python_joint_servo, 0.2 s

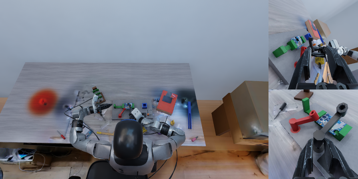R joints -36 -42 60 -22 54 22 -19, 272 22 52, 58 67 -47, 75 -66 -1, 17. L joints -28 65 -8 17 -78 58 -59, 297 154 148, 35 -93 -15, -49 -31 81, 25. Camera -99 -28 1049, 50 3 -87, 2 -100 -2
right.servo_j([-0.627, -0.724, 1.039, -0.386, 0.934, 0.382, -0.338])
right.gripper.move(0.017)
left.servo_j([-0.496, 1.134, -0.136, 0.290, -1.369, 1.017, -1.035])
left.gripper.move(0.025)

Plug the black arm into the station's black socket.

right.servo_j([-0.628, -0.719, 1.037, -0.379, 0.937, 0.383, -0.341])
right.gripper.move(0.000)
left.gripper.move(0.026)
